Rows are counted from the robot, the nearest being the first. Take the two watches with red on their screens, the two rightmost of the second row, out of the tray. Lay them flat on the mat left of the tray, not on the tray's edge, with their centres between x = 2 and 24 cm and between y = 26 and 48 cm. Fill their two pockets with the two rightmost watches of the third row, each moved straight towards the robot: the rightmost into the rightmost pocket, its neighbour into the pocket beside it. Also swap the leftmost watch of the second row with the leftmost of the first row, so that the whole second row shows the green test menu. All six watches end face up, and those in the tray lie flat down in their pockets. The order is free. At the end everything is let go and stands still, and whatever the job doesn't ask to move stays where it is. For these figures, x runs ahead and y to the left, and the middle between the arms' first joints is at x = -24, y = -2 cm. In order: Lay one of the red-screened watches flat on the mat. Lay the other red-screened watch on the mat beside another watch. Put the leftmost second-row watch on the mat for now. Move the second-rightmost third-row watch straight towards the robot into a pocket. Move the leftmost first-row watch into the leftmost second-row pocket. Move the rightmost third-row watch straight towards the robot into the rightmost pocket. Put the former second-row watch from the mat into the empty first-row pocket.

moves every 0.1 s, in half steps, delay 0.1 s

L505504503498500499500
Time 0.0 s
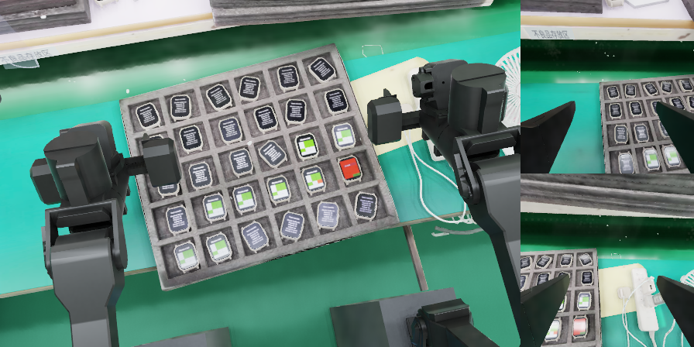C575 R553690333487565575598499518087 L444690311490567574599497516086

L521512515492502493500
L544526527483504485500
L569538537475504480500
L591554543467502478500
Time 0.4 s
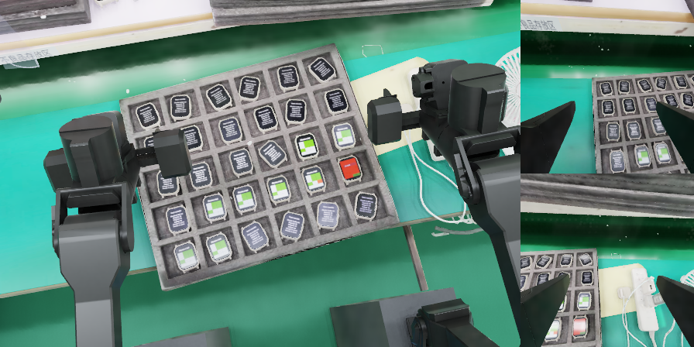C575 R553690333487565575598499518086 L450693315495573568598492515086

L610566543461502479500
L626576535455502482500
L638584523452500487500
L647592508450498493500
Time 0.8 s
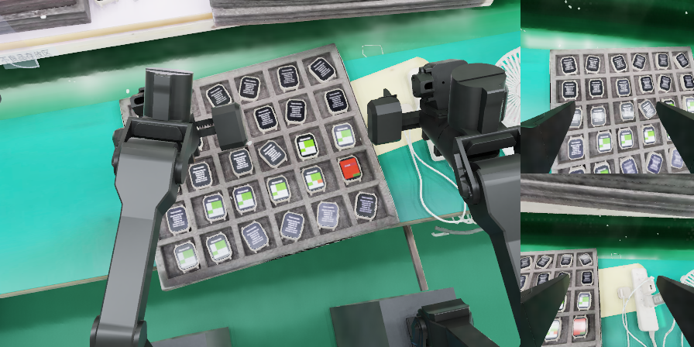C575 R553690333487565575598499518086 L469705322506587549597484517086

L645596492453496500500
L638596476456496506500
L624592465461494511500
L608582458466494514500
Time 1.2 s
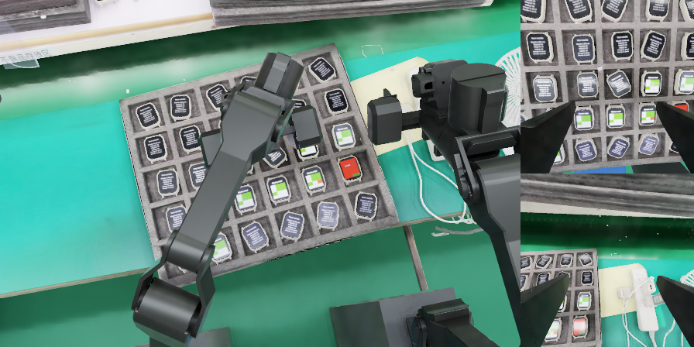C575 R553690333487565575598499518086 L500727320504599515597493525086

L586568459476496513500
L561550465484498511500
L537530478490498508500
L515512490
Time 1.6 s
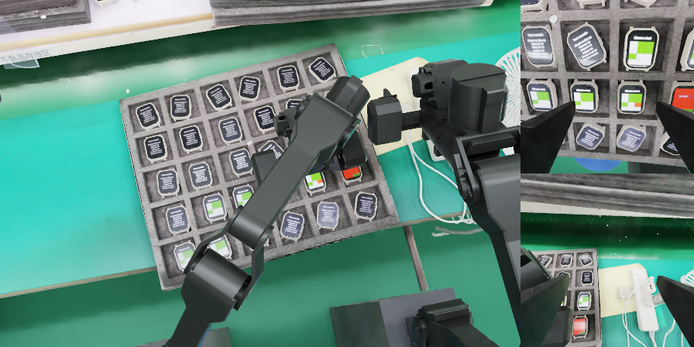C575 R553690333487565575598499518086 L516739312494600499596506527086

hold
hold
hold
hold
R512500500500504500460 L506504501500500500460
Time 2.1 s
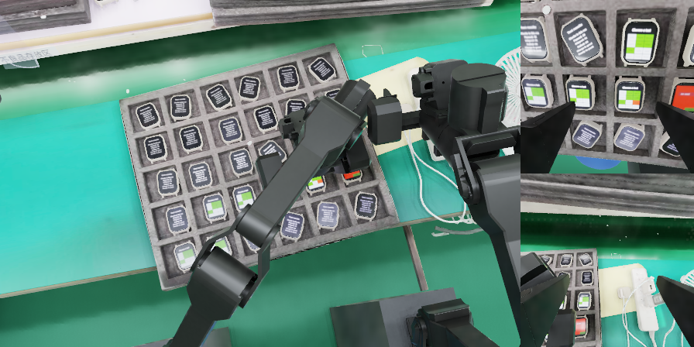C575 R553690333487565575598499518086 L517740311493600498596508528086

R525500501500508500460 L510510503501500498460
R525500501500508500472 L510512503501500498472
R523500500500508500494 L512514500498500499494
R526498499500508500509 L513514501498500499509
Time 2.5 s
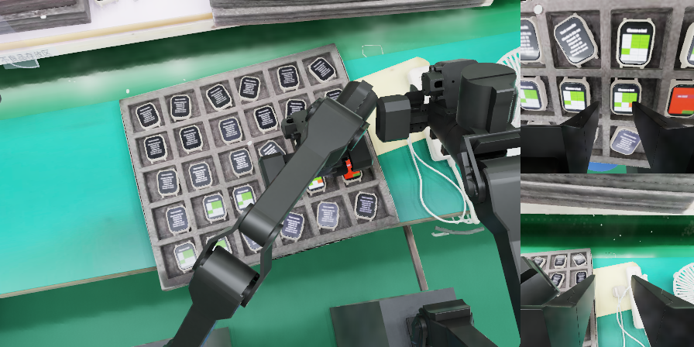C575 R557690333490565575599499514041 L518742312493600499596507528040

R531498500500510500500 L512514503
R522498502500506500500 L510508503
R521498501502506501500 L508512502
R525498501500508500500 L506516501
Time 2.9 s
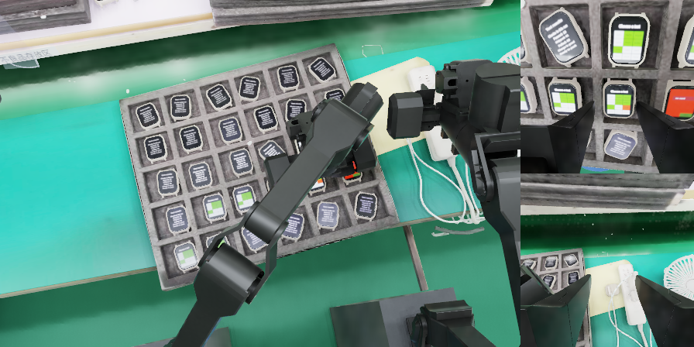C575 R562690333495565575600499508043 L520744312494600498596507528044

R529500502500510500500 L507520500
R519498500 L504512500
R519500500500506500500 L502512501
R521498501500506500500 L501516498
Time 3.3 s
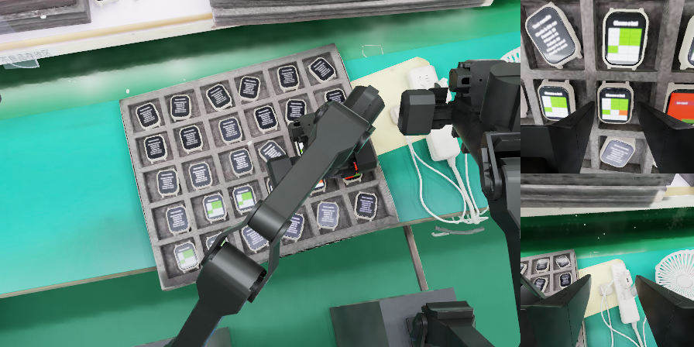C575 R567690333498565576600499503043 L521747312494600498596507528044

R516498500 L500514500
R507498500 L500506500
L500506500
R509498501502504501500 L506506501
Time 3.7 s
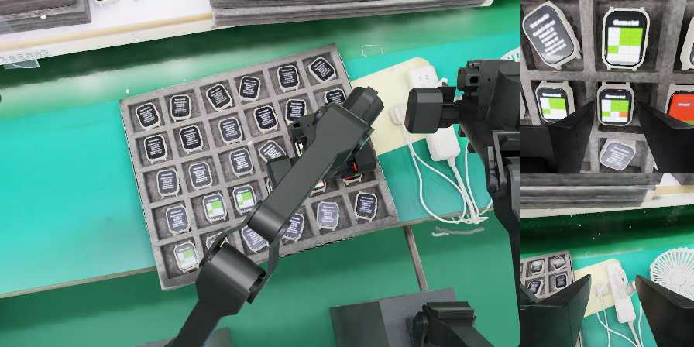C575 R570690333501565576600499500043 L521748312494600499596506528044

R516498500502506501500 L511506502
R519498500500506500500 L512506503
R516498500500506500500 L514504504
R516498500 L514506504
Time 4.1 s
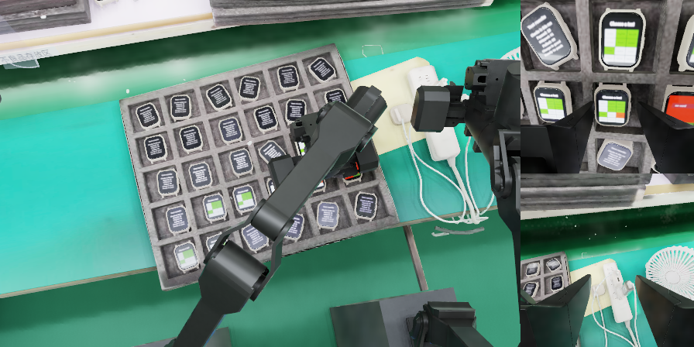C575 R572690333503565576600499497043 L522748313493600498596507528045

R516500500500504500500 L513504501
R511500502 L509504501
R506498501501502498500 L505502499
R509498501501504498500 L504498498
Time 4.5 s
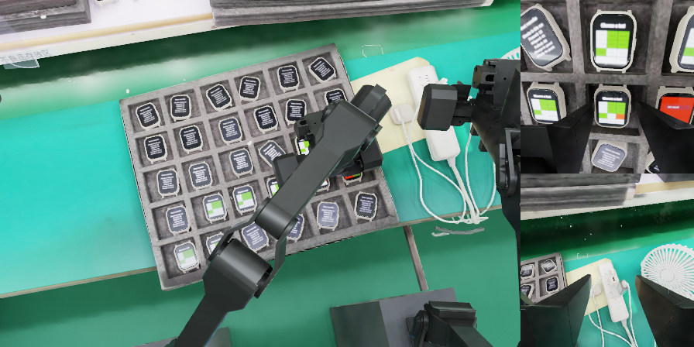C575 R575690333505565575600499494043 L524748313493600498596507528045

R512500500 L503496499
R509500501 L503496499
R509498501502502501500 L501496498501500498500
R507498500 L497498498502500497500
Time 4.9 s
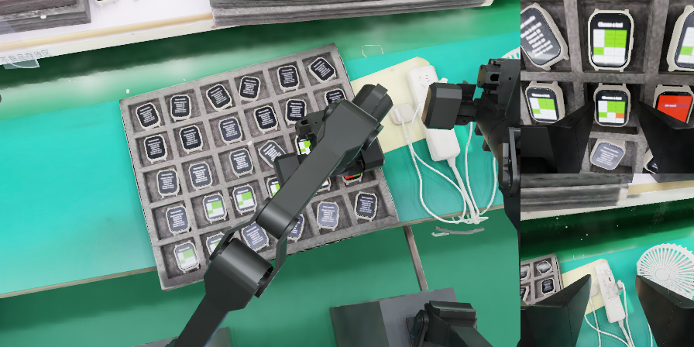C575 R577690334507565575600499492043 L524748313493600498596507528045

R509500501500504500500 L495500497501500494500
R507500500 L495500497
R506498501500502500500 L498500499500500496500
R509498501500502500500 L500504500501502494500
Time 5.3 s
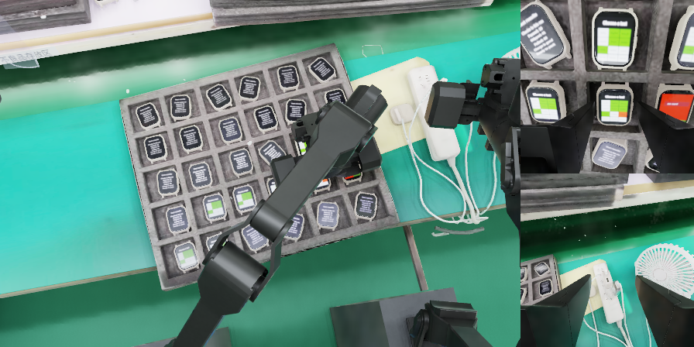C575 R579690334508565576599499490043 L524748313497600499596504529045

R509498501500504500500 L500506500501500494500
R507498500 L500506500500500496500
R506500501 L500504500
R509500501502502501500 L501504498
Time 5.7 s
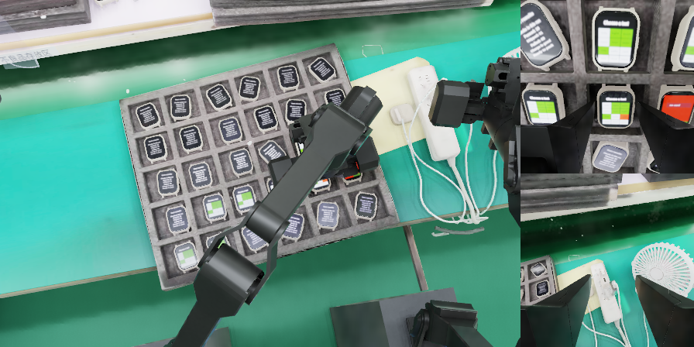C575 R580690334510565575599498488043 L523749313500600500596500528045

R504498500 L500502500
hold
hold
hold
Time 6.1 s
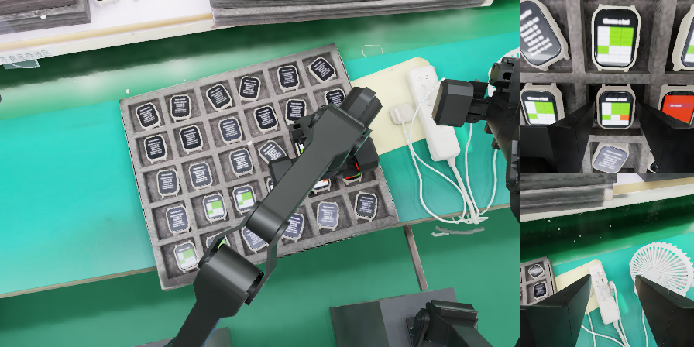C575 R582690334511565575599499487043 L523749313500600500596500528045

hold
L500500500500500500483
L503500499502500501483
L502500501501500498491
L500500500500500500493
L498500499500500500493
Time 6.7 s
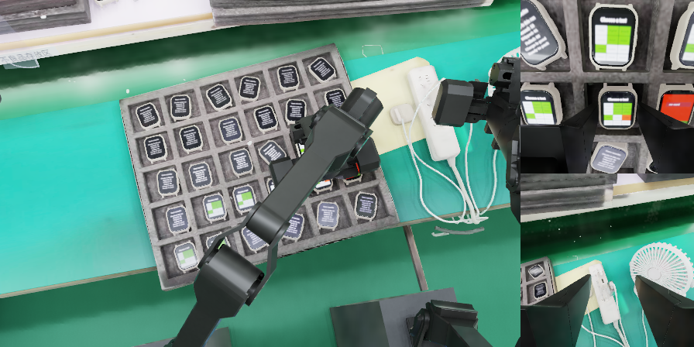C575 R582690334511565575599499487043 L524749313500600500596500528035

L500500500500500500493
L501494498
L500482500
L498472499
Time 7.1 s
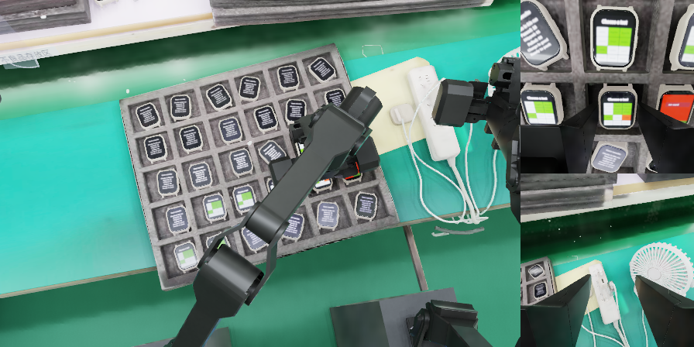C575 R582690334511565575599499487043 L524748313500600500596500528035

L500468500
L482468499
L463470496
L472484497
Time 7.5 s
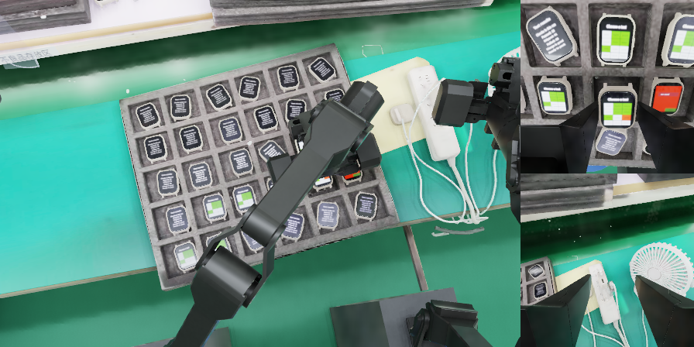C575 R582690334511565575599499487043 L522742313500600500596500528035

L489494498
hold
hold
hold
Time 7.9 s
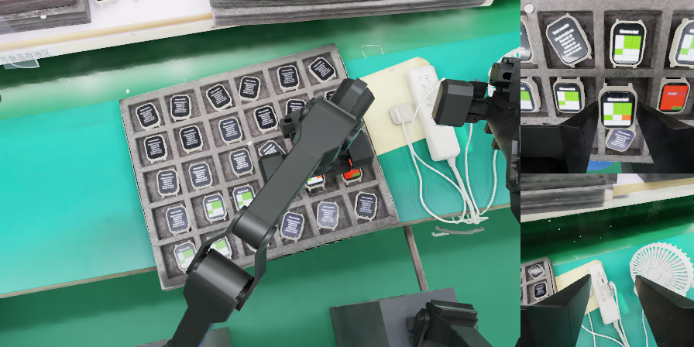C575 R582690334511565575599499487043 L519741312500600500596500528035

hold
L490500505
L465500516
L427500531
L390502539502500501490
L360502539
